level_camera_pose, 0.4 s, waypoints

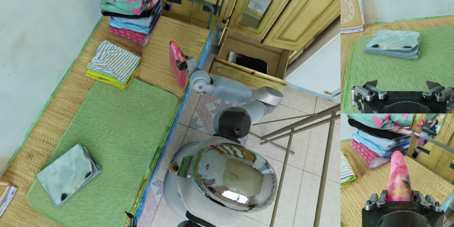R 62 981 652, -26 56 79, 91 -14 39, 45. L -255 1054 -205, -66 58 48, 60 2 80, 103. Camera 1233, 0 95 30, 100 0 0
R516745413474556579591486539045 L436763199434558548560502580103

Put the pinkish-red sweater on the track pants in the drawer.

R544743441492554584599492514000
